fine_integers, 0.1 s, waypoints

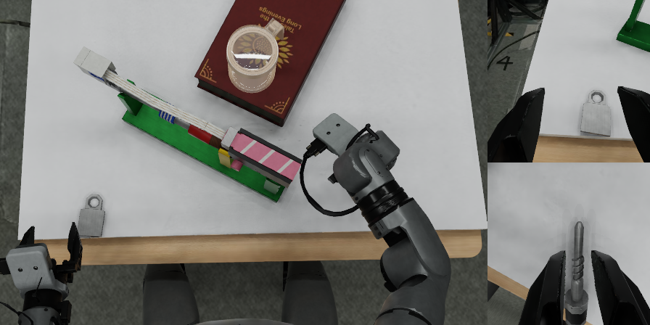R 269 -194 41, 1 5 -100, 64 -77 -3, 20. L 187 274 119, 89 6 -46, 5 -100 -2, 57. Camera 125 -11 952, 18 -1 -98, -4 -100 0
26886,-19417,4097,-29156,-10555,-392,2015,18689,27389,11859,-26436,-533,-16124,5729

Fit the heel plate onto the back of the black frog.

27599,-19758,4667,-29432,-10573,-466,2124,18055,26374,6804,-26752,992,-16094,5712
